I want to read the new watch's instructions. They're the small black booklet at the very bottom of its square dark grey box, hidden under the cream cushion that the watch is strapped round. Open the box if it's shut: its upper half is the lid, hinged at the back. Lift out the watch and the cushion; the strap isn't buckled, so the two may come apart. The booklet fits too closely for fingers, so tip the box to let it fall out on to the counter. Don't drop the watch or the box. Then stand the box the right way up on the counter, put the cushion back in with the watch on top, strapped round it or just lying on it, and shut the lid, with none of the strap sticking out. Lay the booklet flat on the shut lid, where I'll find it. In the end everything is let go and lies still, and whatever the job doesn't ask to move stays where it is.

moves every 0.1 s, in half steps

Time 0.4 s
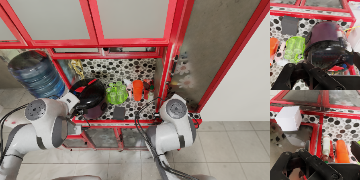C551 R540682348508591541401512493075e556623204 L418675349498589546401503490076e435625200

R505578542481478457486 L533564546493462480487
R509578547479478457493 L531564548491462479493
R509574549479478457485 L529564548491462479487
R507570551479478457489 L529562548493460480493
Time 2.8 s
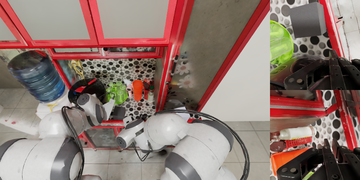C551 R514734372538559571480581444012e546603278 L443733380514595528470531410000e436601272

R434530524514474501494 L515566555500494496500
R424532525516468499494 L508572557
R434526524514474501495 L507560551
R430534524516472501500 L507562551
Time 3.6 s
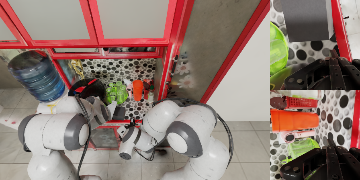C551 R494742377509544590501590456000e549612302 L444753388514595527473530409000e434609295

R412554533518462499500 L502526530
R430546530516472499500 L502508526
R450544533510484501500 L503496520506500498500
R464540536508492501500 L503492518506500498500
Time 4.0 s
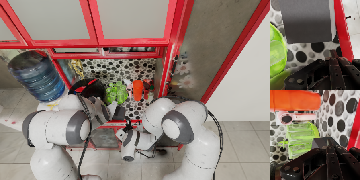C551 R485749380495538592508592462000e548620313 L444755390514595527473530409000e433611300

R472534538506496500500 L501494516
R476530537506496500500 L501496512
R480526533 L499500508
R482522529 L500502504
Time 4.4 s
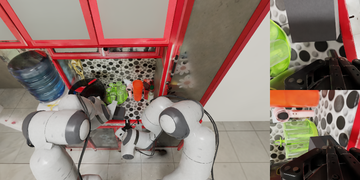C551 R482753384493537593507593463000e547625318 L444754392515595529473532409000e433611300

R484518527
R484516525
R484516525504498496500
R487514523504498496500
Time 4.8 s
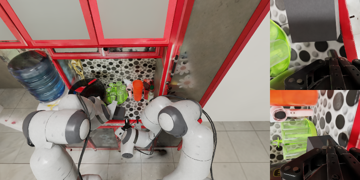C551 R481755386493537593507593463000e547627320 L444755392515595529473532409000e433611300

R489510519504498496500
R491506515506498496500
R491504513506498498500
R493502512506498498500
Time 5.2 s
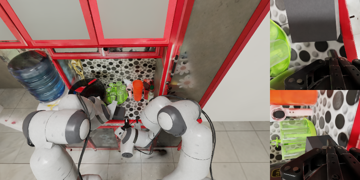C551 R481756387493537593508593463000e546628321 L444755392515595529473532409000e433611300

R493502512
R495502510
R496502506
hold
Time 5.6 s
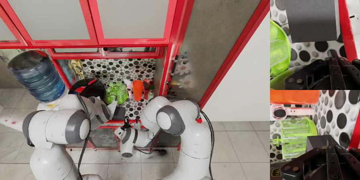C551 R480756388493535593509593465000e545630322 L444755392515595529473532409000e433611300

hold
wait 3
R492496501 L510498499
R482496503 L518496497
R472496504 L526496496
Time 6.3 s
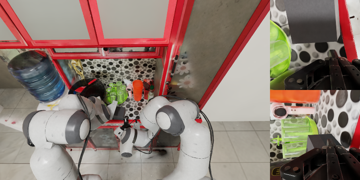C551 R479756388493535594509594466000e545630322 L444755392515594529473532409000e433611300

R466498504 L532494496
R476500502 L526494496
R488502499 L516496495
R508504499494504500500 L518496497498498500500
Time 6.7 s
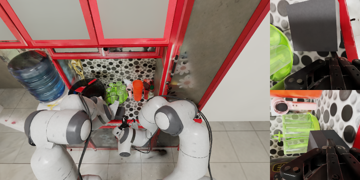C551 R475755389491534594509594467000e544631323 L448755392515594529472533410000e434611300

R518504499494504500500 L528496496
R536502498492504499500 L546498497492500498500
R552502497490504499500 L562496498490502495500
R562500496488504501500 L572498499488504495500
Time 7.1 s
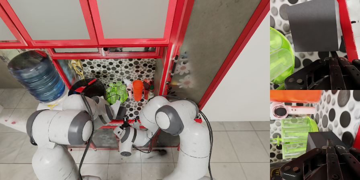C551 R479757390494535594509594466000e545631323 L452754393516595529472532409000e436611300

R563496492488502503500 L574500497486506493500
R547490489490500503500 L558502496488504495500
R539486486492498505500 L550502497488504495500
R531484486492498505500 L544504497488502497500
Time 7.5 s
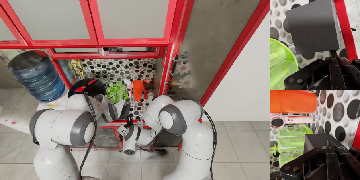C551 R487757391496538592509592463000e548629322 L459754393518595526471530409000e438611300

R529486486494498506500 L542506497488502497500
R527486486494498506500 L538506496488502497500
R521486485494498506500 L532508496490502497500
R519486485494498506500e500466466 L530508496490502497500
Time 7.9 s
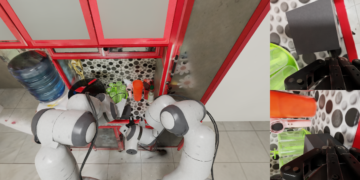C551 R490757391497539592509592461000e550627320 L463753393520595524471529409000e439612301

R519488487494498506500e500466466 L530508496490502499500
R521488487494498506500 L534506496490502499500
R519486487494498506500 L532506496490502499500
R513486485496496506500 L524506494490500499500
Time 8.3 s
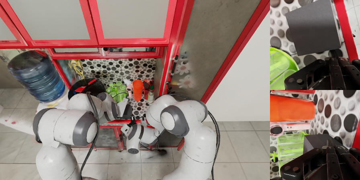C551 R493757391497540592509591460000e550626319 L465753393520595523470528409000e440612301

R507486484496496506500 L518506493492500499500
R503486484496496506500 L514506493492500499500
R501488486496498506500 L514506493492500499500
R501488486496498506500 L514506493492500499500
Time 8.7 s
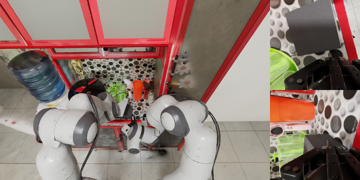C551 R493757391497540592509591460000e550625319 L466754393520595522471527408000e440612301

R501488486496498506500 L512506495494502500500
R499488486498498504500 L512506495
R499488490 L510506495
R496492494 L506504496
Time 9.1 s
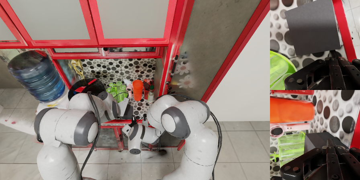C551 R494756389496542591507591459000e550623316 L467754393521596520470525408000e440612301

R494494500 L504502498
R492496501
R492498503
R492498503
R492498503
R492498503
R492486505 L502488502
R491474509 L502478506
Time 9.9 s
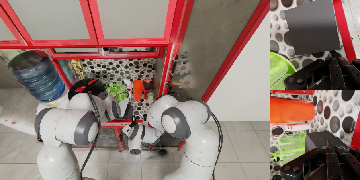C551 R494755389495541591507591459000e550622315 L467754393521596519470525408000e440613302

R493462512 L503466508
R495454512 L505458508
R497450512 L508450506
R497450510 L508444502
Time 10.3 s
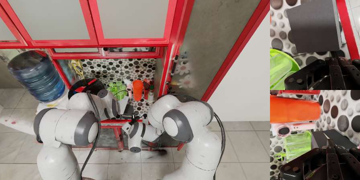C551 R494751391495541591506591459000e550619312 L467752395520596519470524408000e440612301

R498450508 L508442501
R499452508 L508440499
R500466504 L508452497
R500480500 L508462493
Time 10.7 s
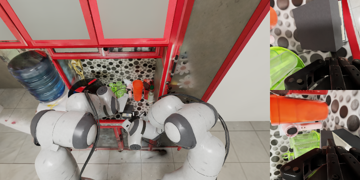C551 R494743392494540591505591460000e551615306 L467746397520596519470524408000e440611298

R500494498 L509472491
L507478488
R500504498 L507480490
R500504498 L507480490
R508502495 L497478488
R514500493 L491478487
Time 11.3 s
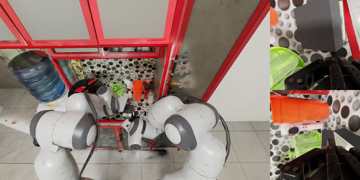C551 R494742392494540591506591460000e550614305 L467746397520596519470524408000e440610298

R520500493 L485476487
R520500493 L485476489
R526500494 L479476491
R532500494 L471476490
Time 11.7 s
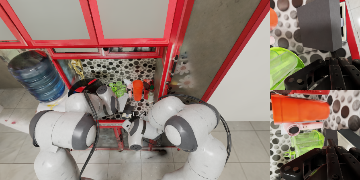C551 R494742391494540591507591460000e550613304 L467745396521596518470524408000e440610297

R536502494 L465476490
R540502495 L460476491
R536504496 L462478492
R530506496 L465480490
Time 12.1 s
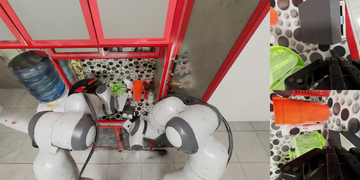C551 R496741391494540591507591460000e551612302 L466744396521596518470523407000e440610297

R526506498 L469482490
R526508498 L471482490
R526510498 L471482490
R528510498 L471482490
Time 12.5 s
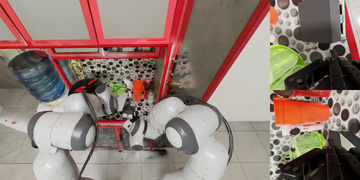C551 R496741391494540591507591460000e551612302 L465744396521596518470524408000e439610296

R524508498 L475484488
R516506499 L485488489
R508502501 L495494492
L502498496
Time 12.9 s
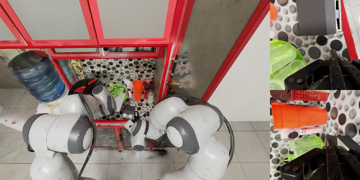C551 R499742390495541591507591459000e552612302 L461742395521596519470525408000e438608293

L506502500
L506504504
L504504504
L502504506
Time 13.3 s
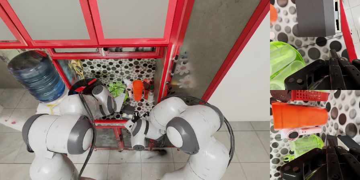C551 R499742390495541591507591459000e552612302 L462742394521596519470525408000e438608293

L500504506
L500504506
L500504506
L500504506
L500504506
L502504506
L502504506
L502502506
L502500506
L502500506
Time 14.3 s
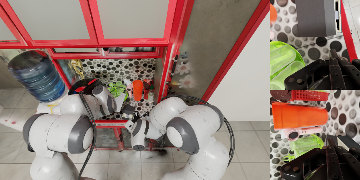C551 R499742390495541591507591459000e552612302 L462742395521596519470525408000e438608294

hold
hold
hold
hold
hold
